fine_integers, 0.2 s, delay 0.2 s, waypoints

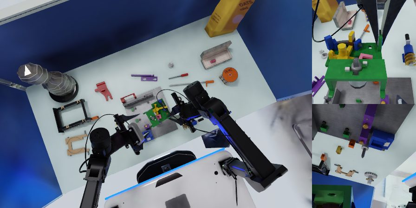R 321 -112 203, 9 62 -78, -97 -12 -21, 6. L 334 4 233, 21 -88 -43, -97 -12 -22, 78. Camera 284 -35 968, 14 -6 -99, -37 -93 0
32106,-11244,20254,-19532,15969,4547,588,33400,424,23349,15930,-16150,12302,7848

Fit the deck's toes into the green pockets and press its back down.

32132,-11275,20246,-19469,16012,4559,0,33028,1315,23420,16000,-16133,12135,7869
